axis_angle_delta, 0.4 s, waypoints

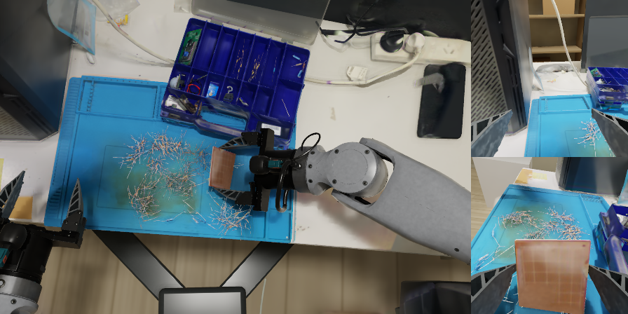R 334 -42 51, 17 83 -53, 98 -11 14, 71. L 289 227 147, 96 -13 -25, -14 -99 -1, 83. Camera 137 -16 858, 26 -6 -96, -2 -100 6

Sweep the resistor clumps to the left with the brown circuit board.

right position: 1.1 6.0 0.0; rotation: 0.08 -0.08 0.99 3.7; gripper: 3.0
left position: 0.0 0.0 0.1
